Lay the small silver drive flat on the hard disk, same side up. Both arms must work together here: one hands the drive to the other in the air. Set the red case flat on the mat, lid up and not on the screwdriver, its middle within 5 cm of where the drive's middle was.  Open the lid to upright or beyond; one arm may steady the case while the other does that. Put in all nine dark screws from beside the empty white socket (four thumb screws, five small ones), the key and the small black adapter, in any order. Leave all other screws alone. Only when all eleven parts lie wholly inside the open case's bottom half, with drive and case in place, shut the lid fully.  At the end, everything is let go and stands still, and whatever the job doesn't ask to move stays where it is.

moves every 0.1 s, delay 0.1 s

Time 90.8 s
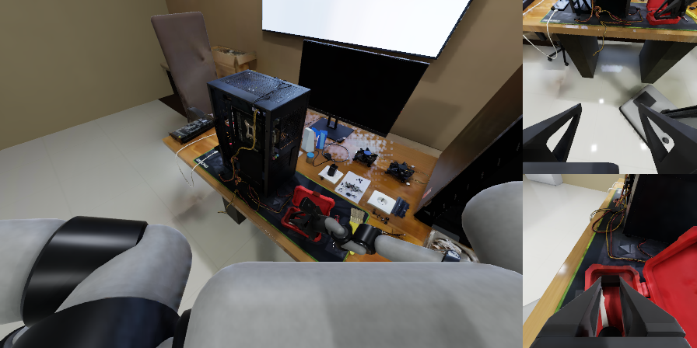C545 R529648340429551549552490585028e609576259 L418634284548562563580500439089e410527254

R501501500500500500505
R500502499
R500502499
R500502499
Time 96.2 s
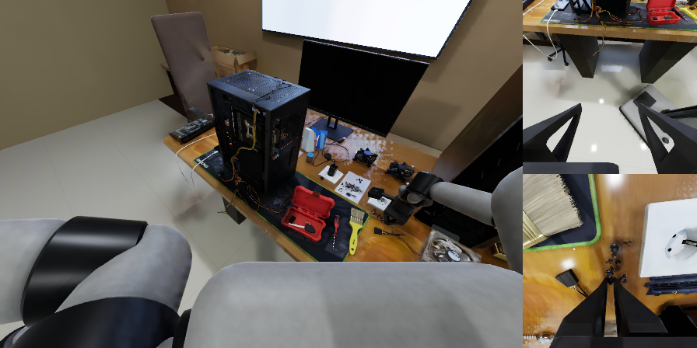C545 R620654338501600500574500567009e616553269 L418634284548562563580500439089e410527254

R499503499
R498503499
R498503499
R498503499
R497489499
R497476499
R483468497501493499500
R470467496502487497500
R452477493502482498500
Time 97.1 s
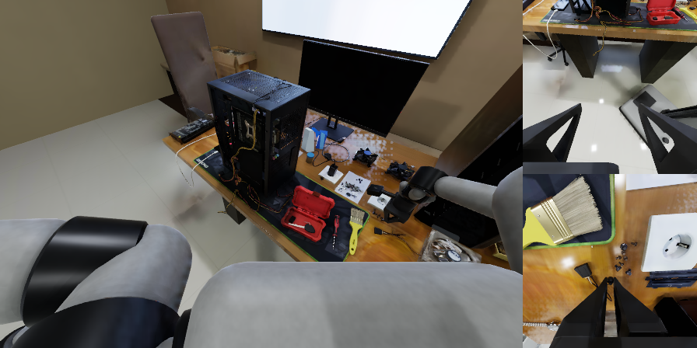C545 R614646336500600500570500572009e618548267 L418634284548562563580500439089e410527254

R447485492502480497500
R447487492502480496500
R445486495503480497500
R440488498504479498500
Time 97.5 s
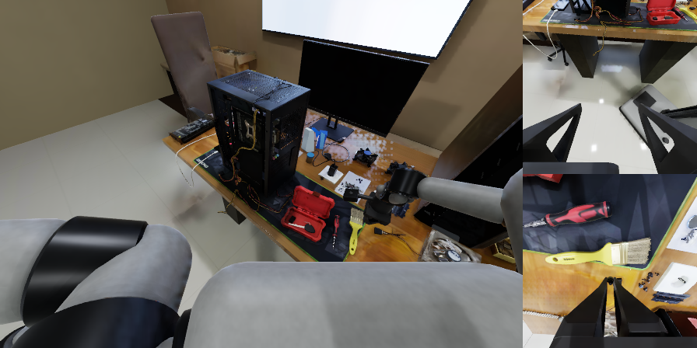C545 R594641331503600501550498586009e619544267 L418634284548562563580500439089e410527254

R438491497503479498500
R437497499502479498500
R436500503503478499500
R445507507503482499500
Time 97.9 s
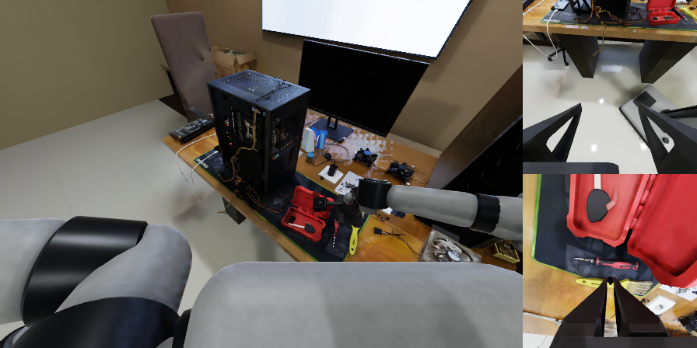C545 R565640328505600506517494598009e613548274 L418634284548562563580500439089e410527254

R457515507502486499500
R478522508502493499500
R491526507
R500518503
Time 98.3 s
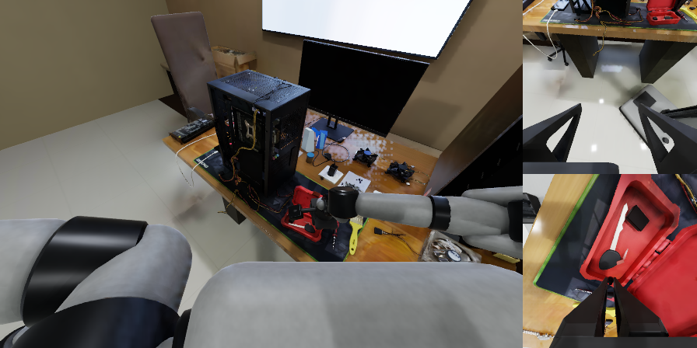C545 R550646330505600508501492600009e605554281 L418634284548562563580500439089e410527254

R501507501
R501500503
R500499503
R500499503
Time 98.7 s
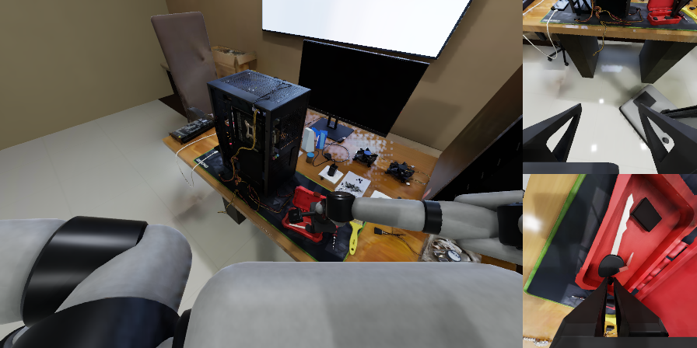C545 R551650329506600507501493600009e604557281 L418634284548562563580500439089e410527254

R501499503
R501499503
hold
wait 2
R500501500500500500514
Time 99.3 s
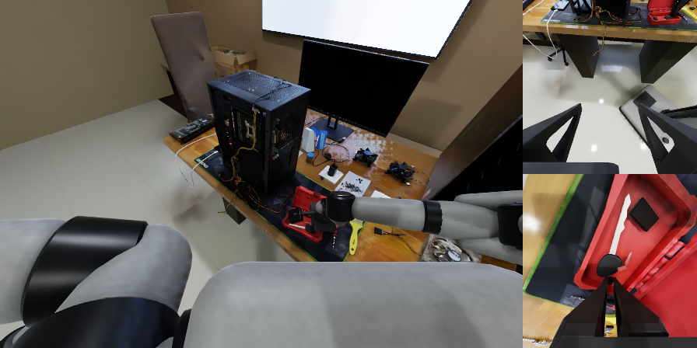C545 R551650330506600508501492600009e604557281 L418634284548562563580500439089e410527254

R500501500500500500507
hold
hold
hold
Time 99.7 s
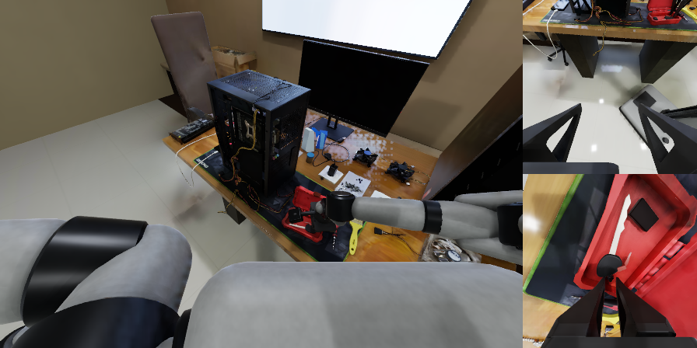C545 R551650330506600508501492600017e604557281 L418634284548562563580500439089e410527254

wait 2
R500488498
R500475495
R523472497499498500510
R546478496497498499510
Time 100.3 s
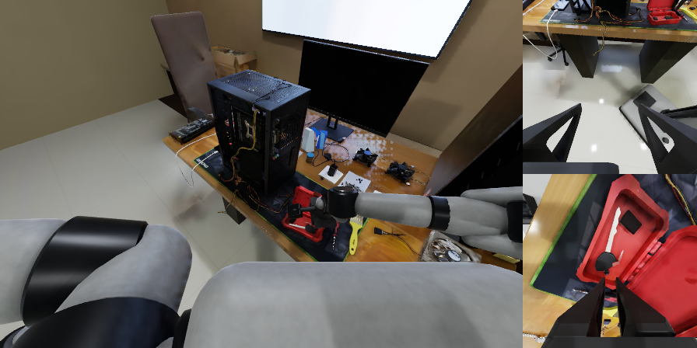C545 R550643331503599511499489599018e607553280 L418634284548562563580500439089e410527254

R565488497496499498506
R568492501497498499500
R567496504497497500500
R569500505496498499500
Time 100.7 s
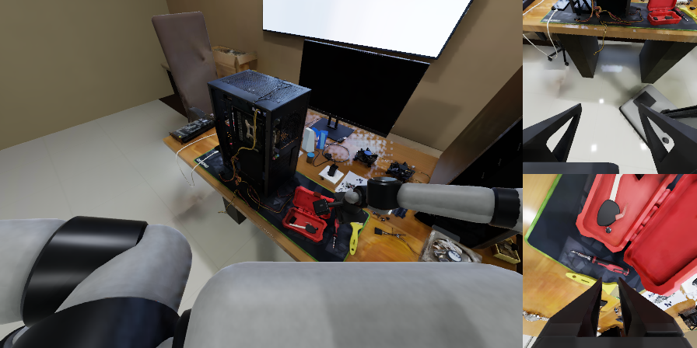C545 R568637331502600508494492599025e615540272 L418634284548562563580500439089e410527254

R567502507496498499500
R564503507496498500500
R563505506495498501500
R562506505495498501500
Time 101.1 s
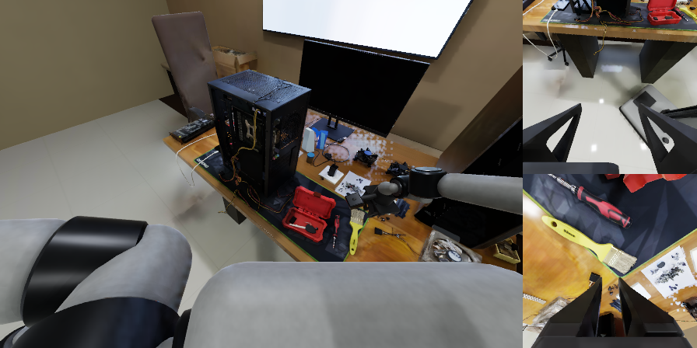C545 R597636337501600505488495599025e619532266 L418634284548562563580500439089e410527254

R559508505496498500500
R556511505496497500500
R534522502496498500500
R511531500497500501500
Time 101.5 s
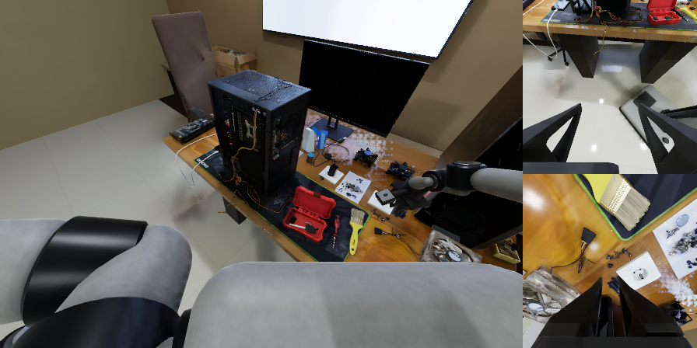C545 R622637342502600503485498599025e619535267 L418634284548562563580500439089e410527254

R494524497497499502500
R493514495
R499504497
R500502498
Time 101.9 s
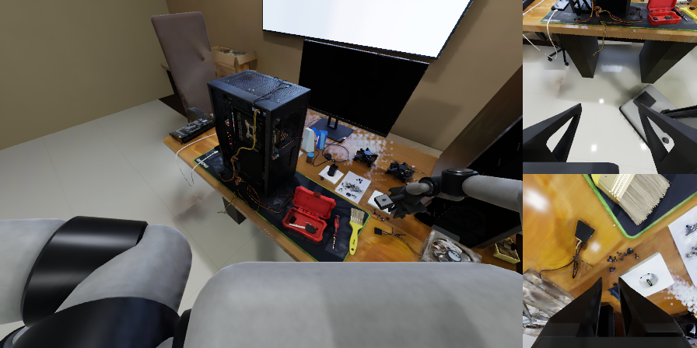C545 R622645341500600500484500599025e618540269 L418634284548562563580500439089e410527254

R500502498
R501502498
R501502498
R500501498
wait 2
R500504500500495500500
R500508501500489501500
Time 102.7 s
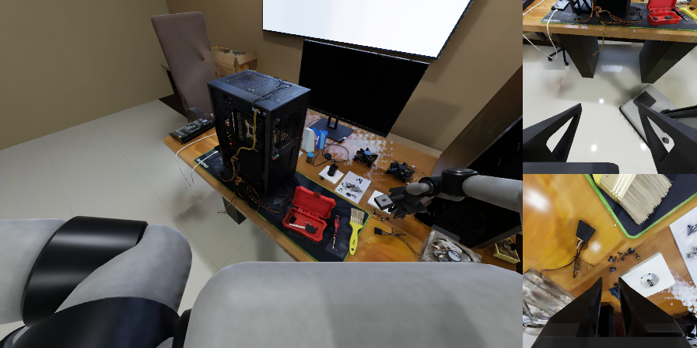C545 R622645341500600499482501598025e618541269 L418634284548562563580500439089e410527254

R501512502501484501500
R498517502501480501500
R496518501500483501500
R495517501500487501500
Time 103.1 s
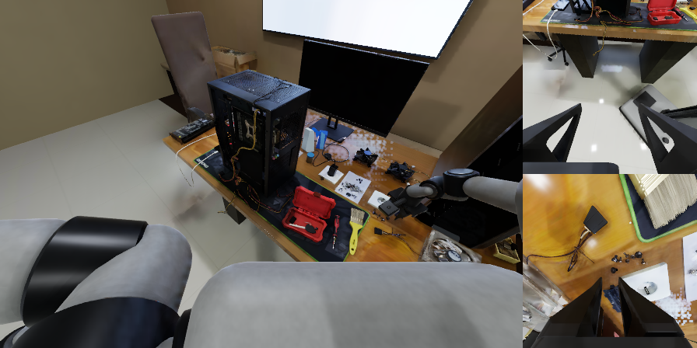C545 R624648341501600499459501591025e617545271 L418634284548562563580500439089e410527254

R495516502501493501500
R496518501
R496513500
R496507501
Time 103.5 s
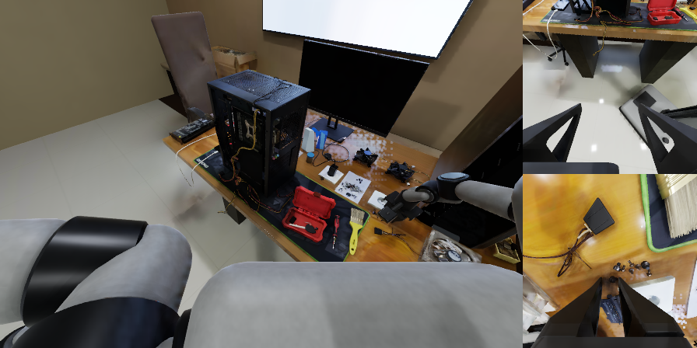C545 R624653341501600499451501587025e615549273 L418634284548562563580500439089e410527254

R496505501500500501495
R495505500500500501495
R496505500500500501492
R497504500500500501492
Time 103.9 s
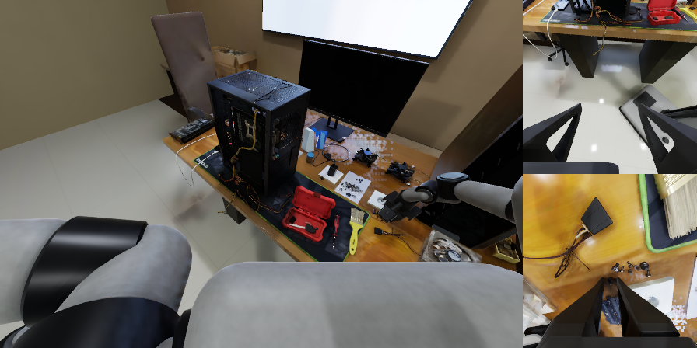C545 R623654342501600499451501587019e614550274 L418634284548562563580500439089e410527254

R498504498500500500492
R499503498500500500495
R501503498500500500495
R501503498500500500495
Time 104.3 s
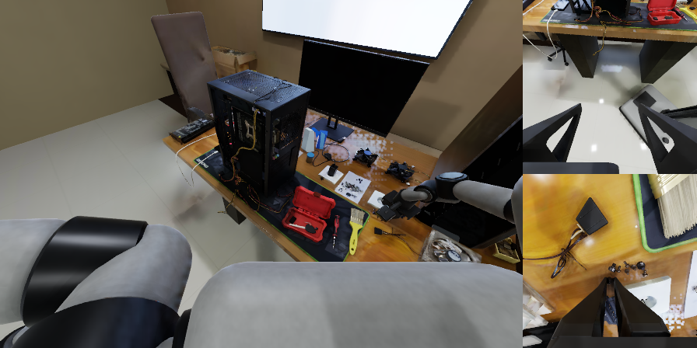C545 R623654343500600500452500588011e614550274 L418634284548562563580500439089e410527254

R501502498500500500495
R501502497500500500506
R500503498
R501503497
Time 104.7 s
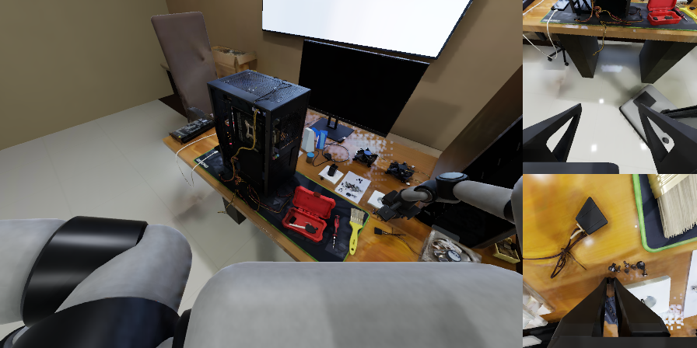C545 R623654343500600501452499588011e614550274 L418634284548562563580500439089e410527254

R501503497
R501503497
R501503497
R501503497
R501503497
R500489497
R500475497
R484467495500504499500
R468465495502508498500
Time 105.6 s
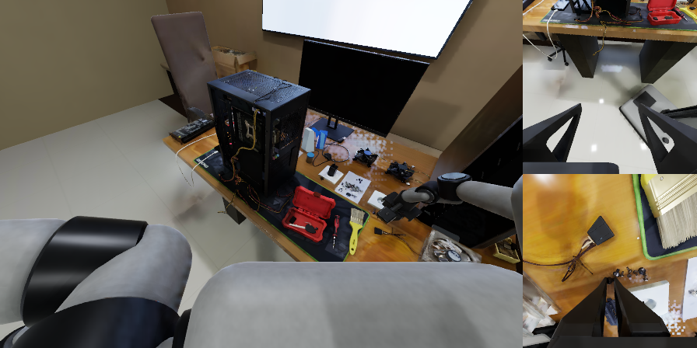C545 R620650340499600499453501588011e616546271 L418634284548562563580500439089e410527254

R450473491503508499500
R446483487502509499500
R445487484502510499500
R443486486502510499500
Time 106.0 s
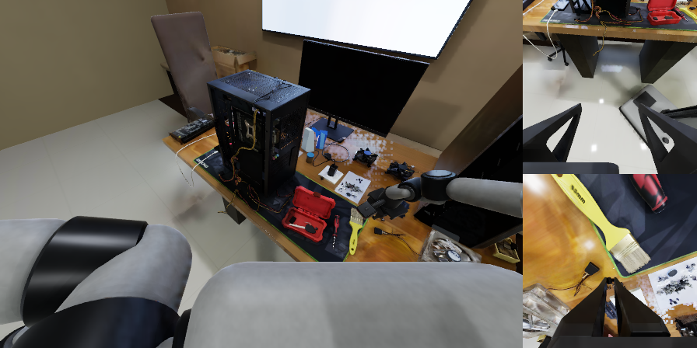C545 R599642335501600503464498593011e619537267 L418634284548562563580500439089e410527254

R442486491503510499500
R440488493503511499500
R433495498502510501500
R431498504503508501500
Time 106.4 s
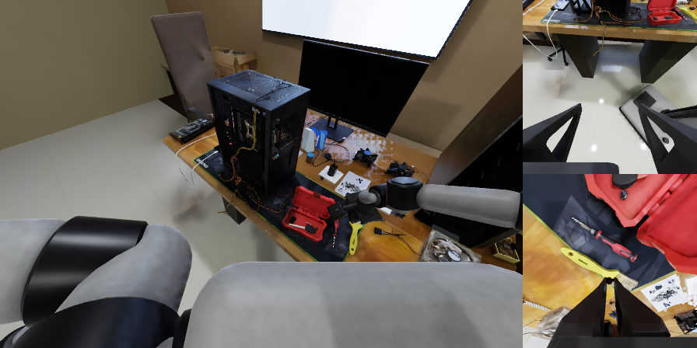C545 R579639331504600505479496598011e618537267 L418634284548562563580500439089e410527254

R430501508503508501500
R431504507502509501500
R437509511502507501500
R448515510502506500500
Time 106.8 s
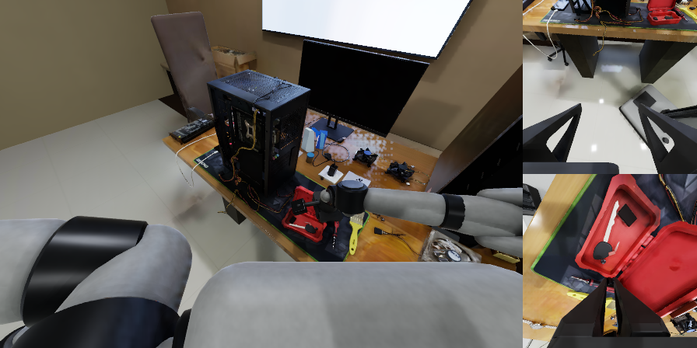C545 R549640333505599509495491599011e607554279 L418634284548562563580500439089e410527254

R470523507501503501500
R485528504
R500519503
R501505504
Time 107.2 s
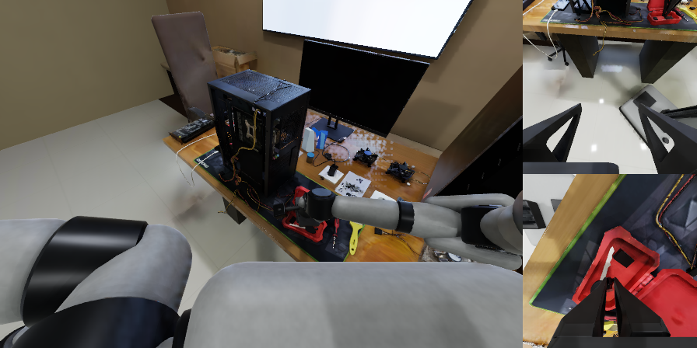C545 R539649334505600508498492600011e597564284 L418634284548562563580500439089e410527254

R499499504
R500499504
R499498504
R500498504
R500499503
R500499502
hold
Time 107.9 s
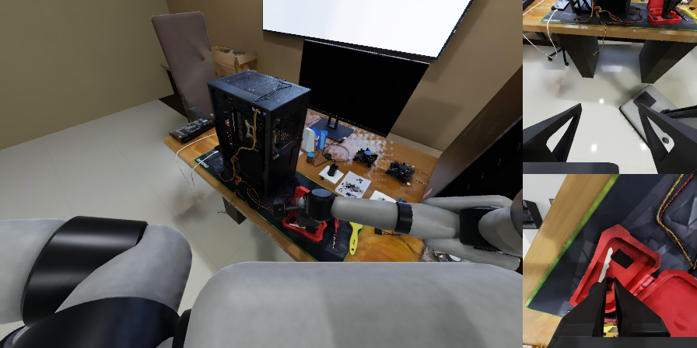C545 R539650334505600508498492600011e597565284 L418634284548562563580500439089e410527254

hold
R500501501500500499514
R500501500500500499505
hold
hold
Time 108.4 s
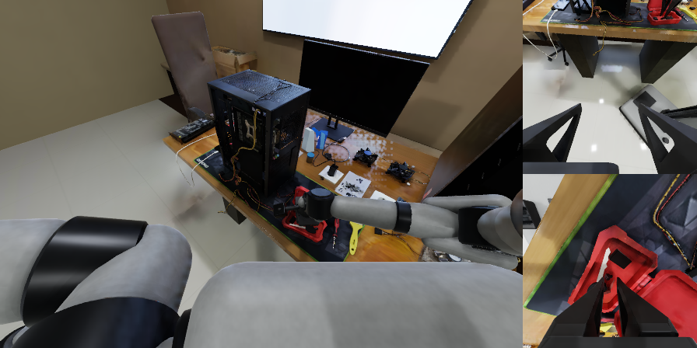C545 R539650335505599509498491600018e597565285 L418634284548562563580500439089e410527254

hold
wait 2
R500487498
R501472495500501501500
R525472493499510501510
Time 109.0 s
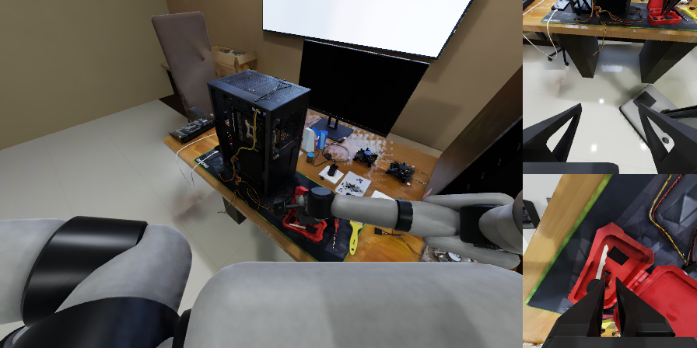C545 R539646335505599510499490599016e598563284 L418634284548562563580500439089e410527254

R553483490498519501510
R570494489497524500506
R573501485496526500500
R570503486496526501500
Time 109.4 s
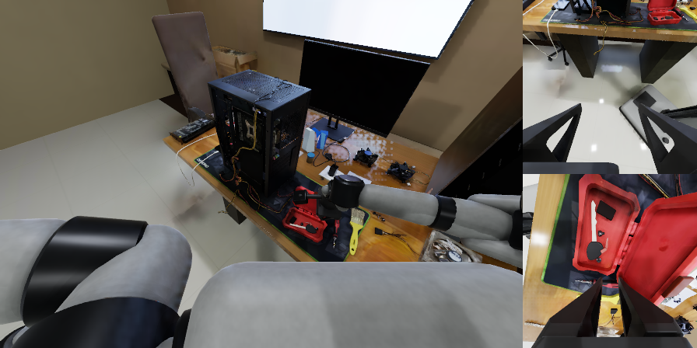C545 R554637334504600509520491598025e607558278 L418634284548562563580500439089e410527254

R568504489497525502500
R568507494496524502500
R566510497495524502500
R564509502496524502500
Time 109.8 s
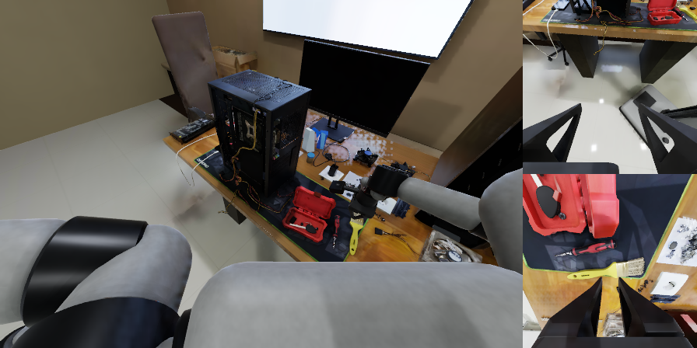C545 R584635335502600505558495581025e617558265 L418634284548562563580500439089e410527254

R565509505496525501500
R561510506497524502500e501500502
R557510508498523503500e498501507
R537517510499514501500
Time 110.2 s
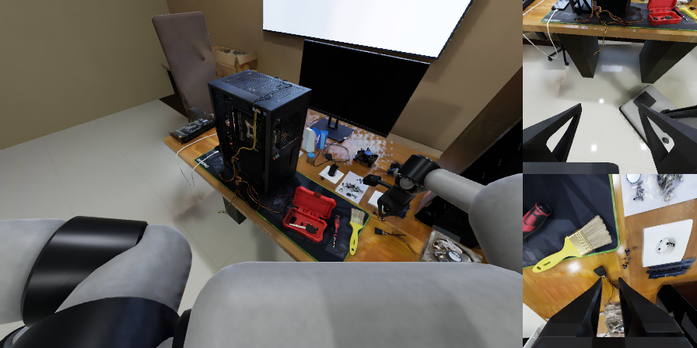C545 R611638338501600499583499556025e618559264 L418634284548562563580500439089e410527254

R516524509500505501500
R498518505
R494510499
R499503499
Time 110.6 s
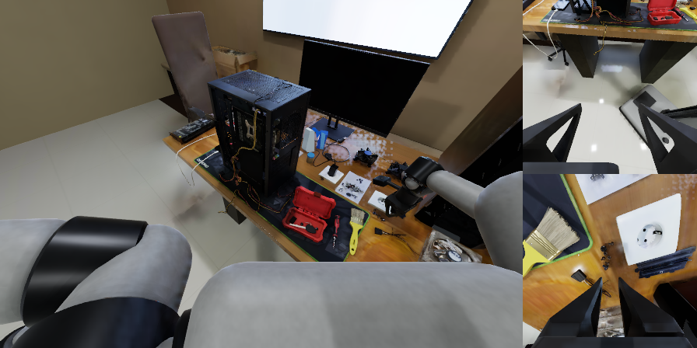C545 R619644341501600500588499548025e616561266 L418634284548562563580500439089e410527254

R500502499
R499502499
R499503498
R500502499
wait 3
R499505499500504500500
R499508498500509500500
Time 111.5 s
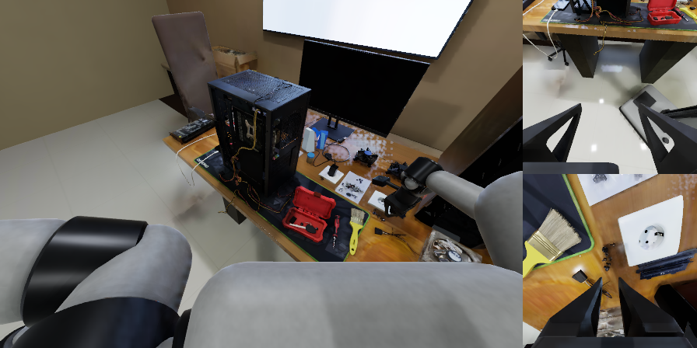C545 R618644341500600500588500548025e615562266 L418634284548562563580500439089e410527254

R497515495500514501500
R496517495500517501500
R494518495499514501500
R493518496499510501500
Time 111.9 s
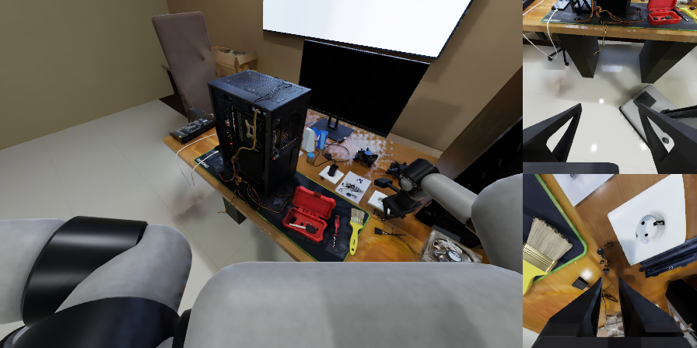C545 R619648340500600500595500531025e612569266 L418634284548562563580500439089e410527254

R497516498500505500500
R499516498
R500511498
R500506499e501499502
